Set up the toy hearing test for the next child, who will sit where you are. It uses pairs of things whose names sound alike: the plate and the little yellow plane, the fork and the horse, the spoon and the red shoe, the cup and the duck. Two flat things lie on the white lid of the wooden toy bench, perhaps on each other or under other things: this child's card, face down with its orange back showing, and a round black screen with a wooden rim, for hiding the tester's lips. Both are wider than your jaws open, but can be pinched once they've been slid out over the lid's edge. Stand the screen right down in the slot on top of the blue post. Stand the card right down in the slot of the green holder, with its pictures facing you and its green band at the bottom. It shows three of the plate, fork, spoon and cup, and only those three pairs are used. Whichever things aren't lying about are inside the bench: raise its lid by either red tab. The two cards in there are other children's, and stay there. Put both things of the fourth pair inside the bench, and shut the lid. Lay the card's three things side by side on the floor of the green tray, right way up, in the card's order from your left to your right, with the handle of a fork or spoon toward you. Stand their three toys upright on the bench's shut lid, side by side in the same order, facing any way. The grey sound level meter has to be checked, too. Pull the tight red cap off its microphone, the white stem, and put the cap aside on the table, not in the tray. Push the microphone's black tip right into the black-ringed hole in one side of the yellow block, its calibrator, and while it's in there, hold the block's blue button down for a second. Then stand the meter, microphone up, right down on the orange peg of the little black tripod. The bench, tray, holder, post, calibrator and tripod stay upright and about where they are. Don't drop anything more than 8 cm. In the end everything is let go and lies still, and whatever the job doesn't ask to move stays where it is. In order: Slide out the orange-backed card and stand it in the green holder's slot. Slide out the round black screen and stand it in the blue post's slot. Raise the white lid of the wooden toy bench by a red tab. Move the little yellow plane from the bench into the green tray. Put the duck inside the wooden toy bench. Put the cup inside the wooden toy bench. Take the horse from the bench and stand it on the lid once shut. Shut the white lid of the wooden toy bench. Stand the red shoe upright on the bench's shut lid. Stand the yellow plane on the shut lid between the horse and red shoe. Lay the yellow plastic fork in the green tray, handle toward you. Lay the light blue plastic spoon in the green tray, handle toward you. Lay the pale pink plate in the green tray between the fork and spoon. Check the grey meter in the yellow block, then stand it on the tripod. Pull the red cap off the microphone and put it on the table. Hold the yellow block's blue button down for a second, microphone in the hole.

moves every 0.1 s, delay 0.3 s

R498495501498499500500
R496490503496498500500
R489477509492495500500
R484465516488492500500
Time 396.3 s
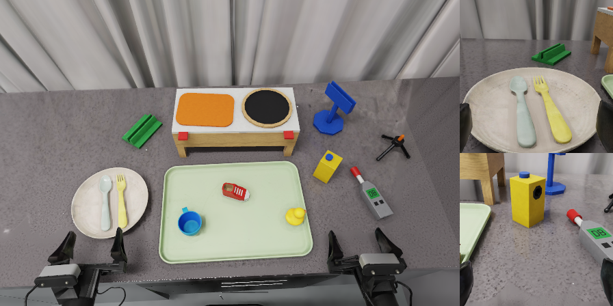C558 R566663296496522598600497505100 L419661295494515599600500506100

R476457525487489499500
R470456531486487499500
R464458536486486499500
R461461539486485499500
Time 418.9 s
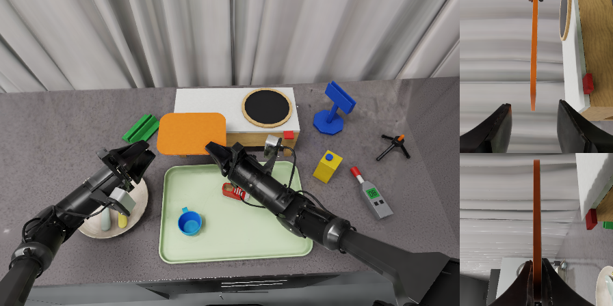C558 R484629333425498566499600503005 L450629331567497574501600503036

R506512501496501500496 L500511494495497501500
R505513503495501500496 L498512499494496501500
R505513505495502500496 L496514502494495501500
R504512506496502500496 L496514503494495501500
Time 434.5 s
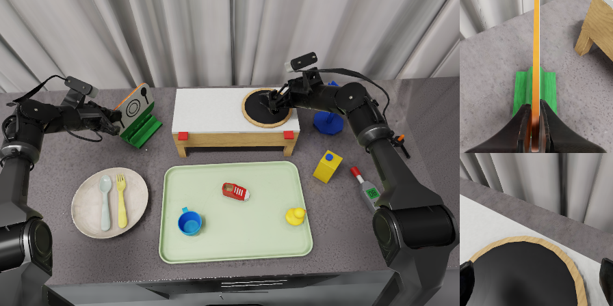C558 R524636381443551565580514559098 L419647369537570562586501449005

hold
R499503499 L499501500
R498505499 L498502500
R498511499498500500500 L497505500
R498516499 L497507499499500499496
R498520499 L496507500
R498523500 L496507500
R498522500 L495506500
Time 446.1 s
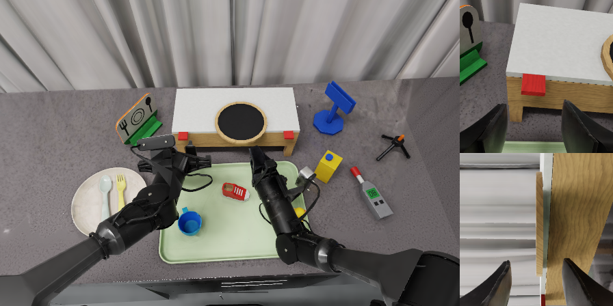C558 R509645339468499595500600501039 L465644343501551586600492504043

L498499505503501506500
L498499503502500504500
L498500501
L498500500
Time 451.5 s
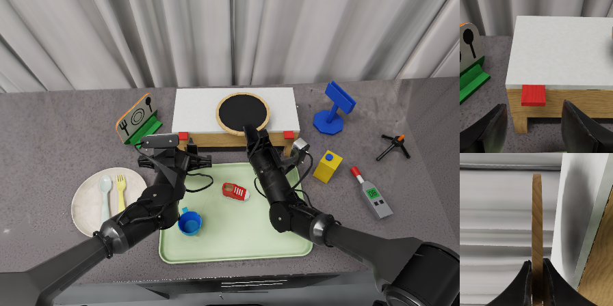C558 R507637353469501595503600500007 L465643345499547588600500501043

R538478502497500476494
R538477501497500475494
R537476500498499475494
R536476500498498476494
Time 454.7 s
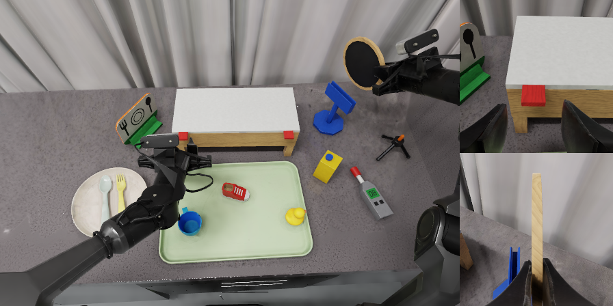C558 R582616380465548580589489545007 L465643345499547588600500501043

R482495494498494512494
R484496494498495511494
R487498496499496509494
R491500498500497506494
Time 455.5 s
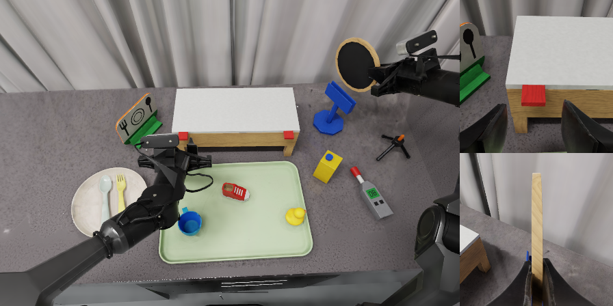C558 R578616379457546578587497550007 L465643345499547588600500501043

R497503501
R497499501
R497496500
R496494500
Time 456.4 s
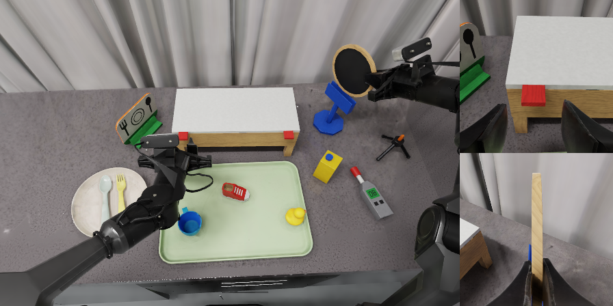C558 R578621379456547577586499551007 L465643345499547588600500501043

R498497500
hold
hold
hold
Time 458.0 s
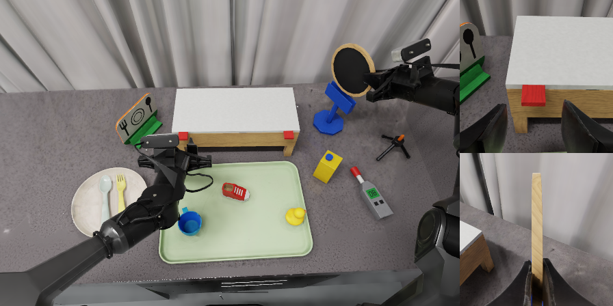C558 R577620378456545578587499550007 L465643345499547588600500501043

R500513500
R500514500
R499513500
R499511500
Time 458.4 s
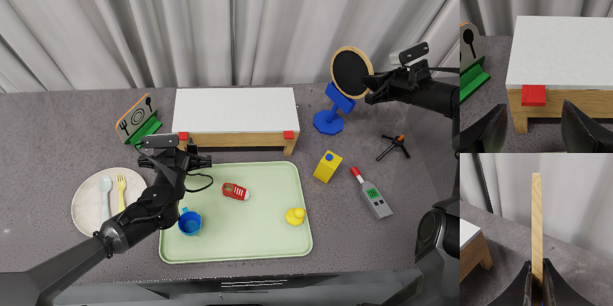C558 R577623378456545578587499550007 L465643345499547588600500501043

R499509499
R499508499
R499509499
R499509499
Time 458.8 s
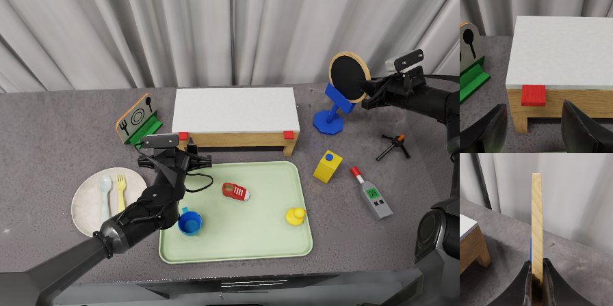C558 R577627378456545578587499550007 L465643345499547588600500501043

R499508499
R499507499
R499505498
R499503498
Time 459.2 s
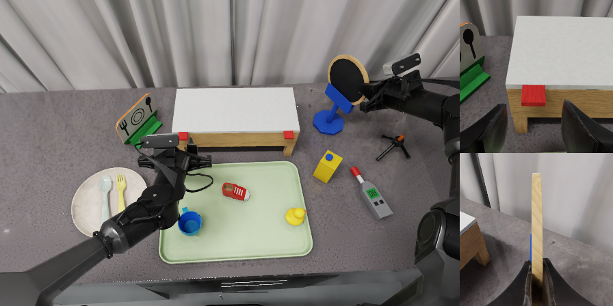C558 R577629378456544578587499550007 L465643345499547588600500501043

R499502498
R499502498
R499502498
R499502498
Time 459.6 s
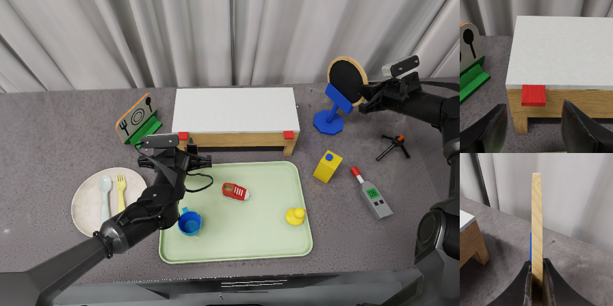C558 R577630378456544578587498550007 L465643345499547588600500501043

R499502498
R499501499
R500501499499499500514 L499502504
L497504508
L497509516
R500501500499500500493 L500514522
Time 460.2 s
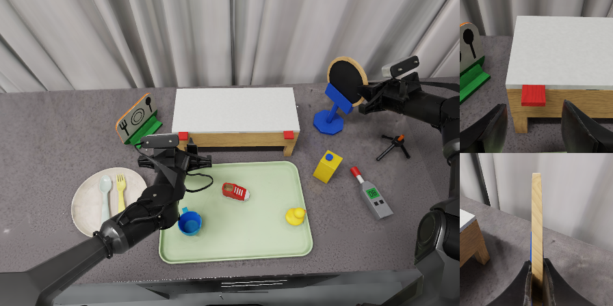C558 R577630378456544578587498550010 L464643345499547588600500501043

R501501500499500500495 L503515523
R501501500499500500494 L505511521
R501501500499500499514 L504505516
R501502500499500499516 L504504512
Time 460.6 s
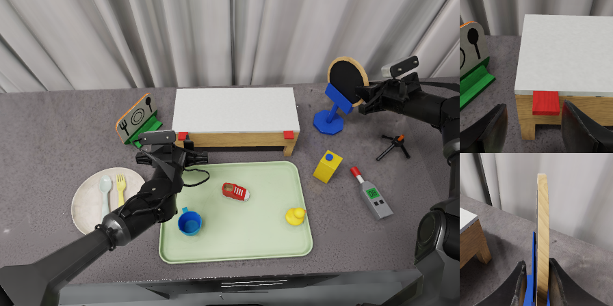C558 R577630378455544578586498550014 L462647350498548588600500502043

R501502501500500500509 L504500507
R500502501 L504498504
L504498503500500499495
L503498503500500499495
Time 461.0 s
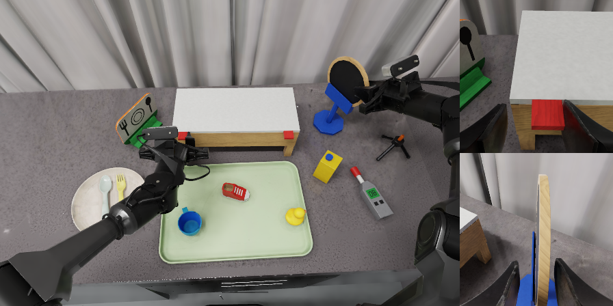C558 R577630378456545577586498551027 L462650354498548588600501502043

L503498502500500499493
L502499501500500499493
L501500500500500500493
L500500500500500500493
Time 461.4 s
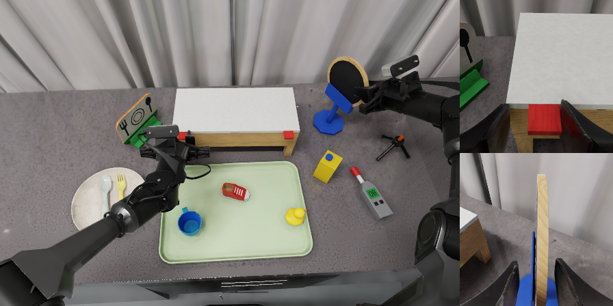C558 R577630378456545577586498551028 L463649355499547588600500501037

L499500500500499500493
L498500500500499500493
L496500500500499501493
L496500500500499501493
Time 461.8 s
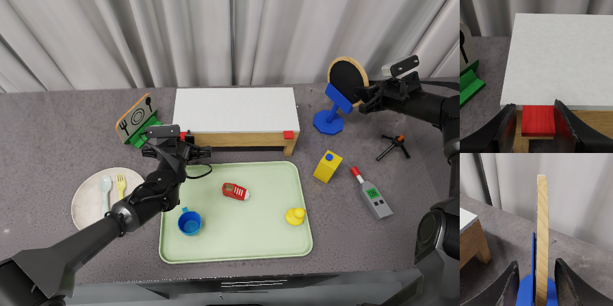C558 R577630378455545577586498551028 L464649355500547588600499500027

L496500500500499501495
L497500500500499500495
R503499498 L497500500500499500507
R505498496 L497500500
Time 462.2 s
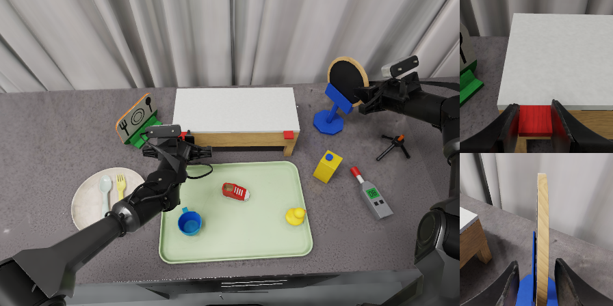C558 R577630378455545577586499551028 L464649355500547588600499500024

R507495491 L498500500
R507492486 L498500500
R507488480 L498500500
R506484477500499499500 L498500500
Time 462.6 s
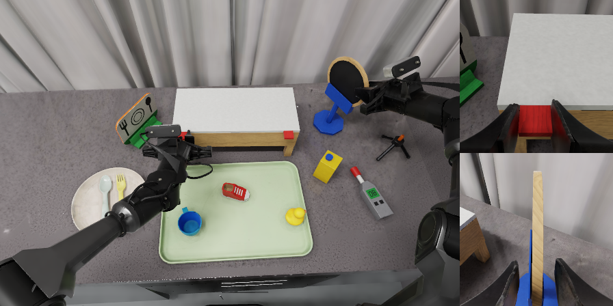C558 R579631378456545578587499550028 L464649355500547588600499500024

R503485468499501499500 L498500500
R500490460498504499500 L498500500
R494499455497506499500 L498500500
R491505455496508499500
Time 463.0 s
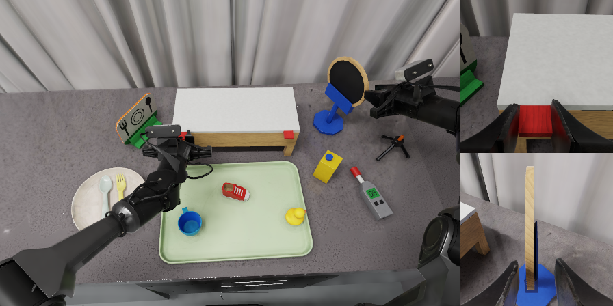C558 R582627371457545578587499549028 L464649355500547588600499500024

R490509458495509499500
R496508473496507499500
R497509474496507499514 L498497500
R496512470495509499514 L499495500
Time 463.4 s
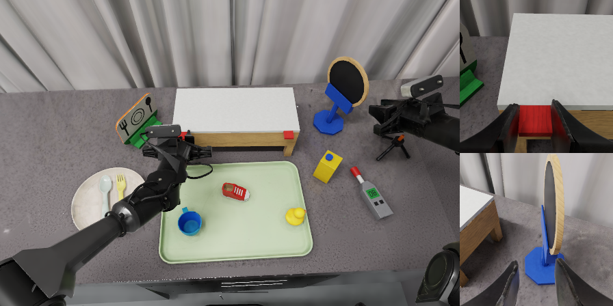C558 R579626356463548580591499542028 L464649355500547588600499500024

R495515463494511499506 L499492500
R497513473495508499500 L499492500
R496514473495508500518 L499486501502499500500
R496516470495509499518 L499480502504500500500
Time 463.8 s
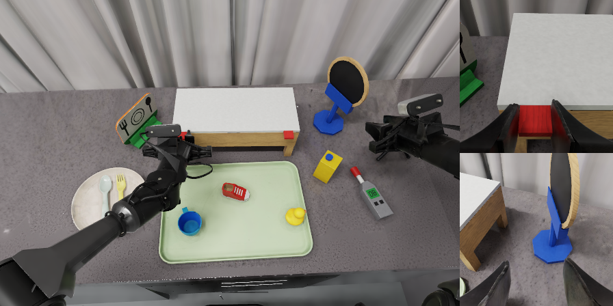C558 R577628344471551581594500534041 L464649355500548588600499500024

R495518464494511499509 L499474503505500500500
R498515475495508499500 L499474503505500500500
R499516475494509499518 L499468505506500500500
R500517472493510499518 L499463507507500500500
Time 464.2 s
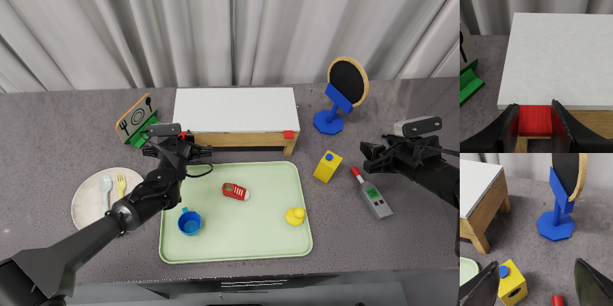C558 R574630334477553582596500527058 L464649355500549587600499500024

R499519466493511499508 L499458508508501500500
R502516477494509499500 L499461508507501499500
R503517476494509498517 L500459510508501499500
R503518473493510498517 L500456513509501498500
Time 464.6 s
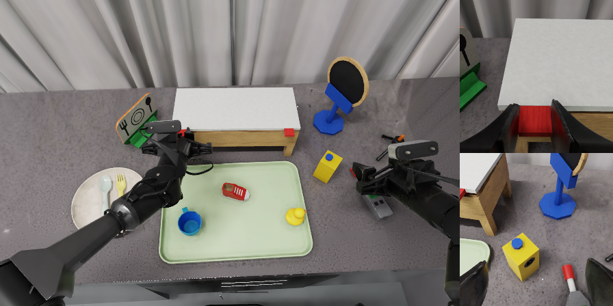C558 R571632323484556582598501518076 L464646355499549587600501501024

R504518474493510498508 L500456514509501498500
R507515482494509498508 L501454517509501498500
R509512489495508497507 L501452520509502498500
R511509497496506497500 L502452523510502498500
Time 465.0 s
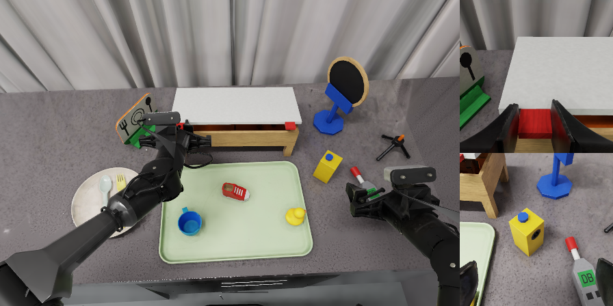C558 R567635310492559580600502509092 L464638357498546589600502502024

R512507503497505497500 L502454525510502499500
R513506508497503496500 L503457528510503499500
R513505509498503495500 L503459530509503499500
R513505509498503495500 L504461532509503499500
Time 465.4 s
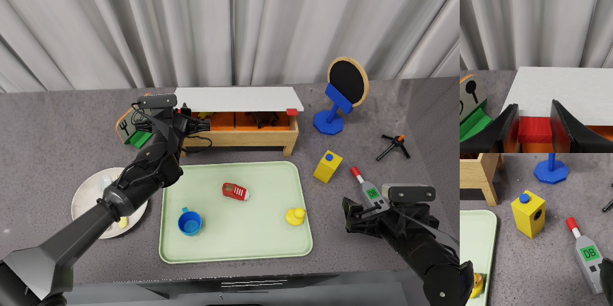C558 R566636305495560580600504504099 L464629361498542591600501502025

R513505510498503496500 L504464533509503499500
R511503510499502496500 L504467535510504499500
R508501508499501497500 L504469536510504499500
R505500504 L504472538510504499500
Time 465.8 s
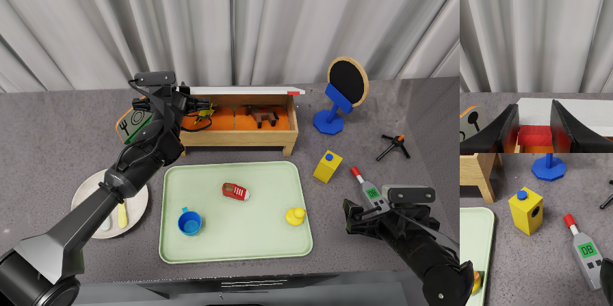C558 R567637304496561579600502503099 L463619369496537593600501504025

R502499502 L505475539510505499500
R501497501 L505478539509505499500
R500497501 L505481539509505500500
R500498500 L505485532509505500500
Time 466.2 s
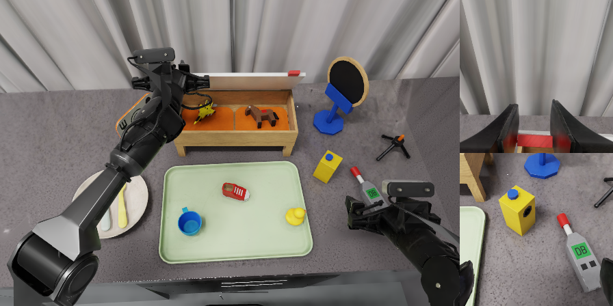C558 R570639306499563578600500502099 L463611380496532595600500504025

L505489525508505500500
L505491517507504500500
L505493513506504500500
L506490509506506499500
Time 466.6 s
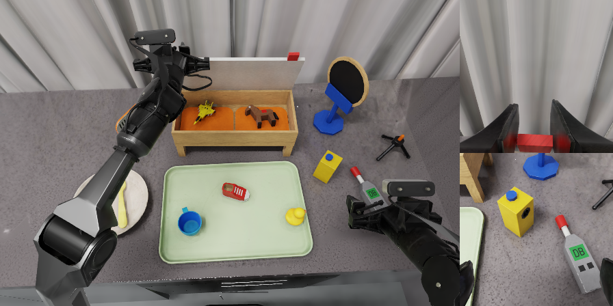C558 R570638307499562578600499502099 L463608389496528596600500504024

L508488508507507499500
L512482507509508498516
L515475505511510498516
L520470500513511497518
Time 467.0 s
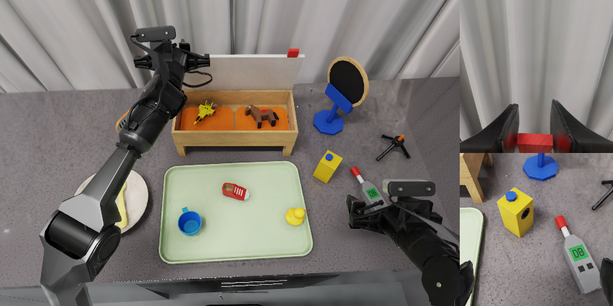C558 R570638307499562578600499502099 L463608390496527596600500504024

L527462494514513497510
L526461486514513497505
L525461479513513497500
L525461475513512497500
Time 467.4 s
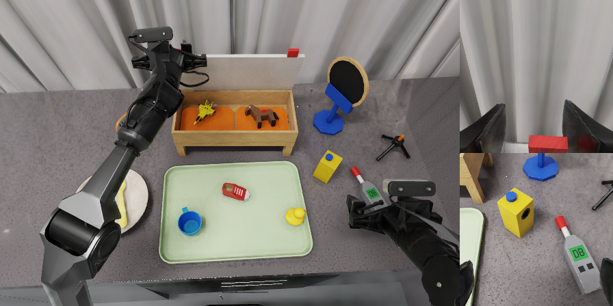C558 R570638307499562578600499502099 L461610392495528596600500505046

L526461475512511497500
L525462478512511497500
L524465481511511497500
L524469484510511497500
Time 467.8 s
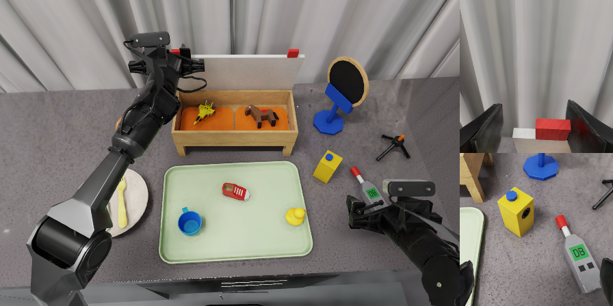C558 R570638307499562578600499502099 L460609387496528596600500504049

L524471488510511497500
L524471488510510497500
L523472488510510498500
L524473487510510498500
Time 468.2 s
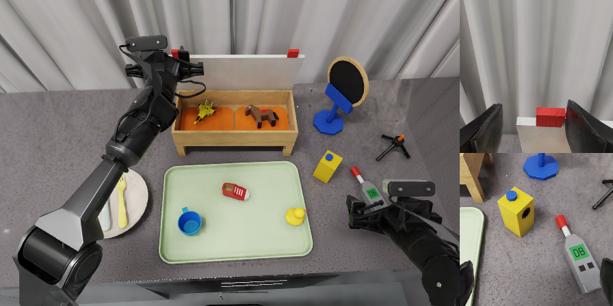C558 R570638307499562578600500502099 L460607383496527596600500504049

L524473488509510498500
L525474491509511498500
L525474493509511498500
L525475494509511498500
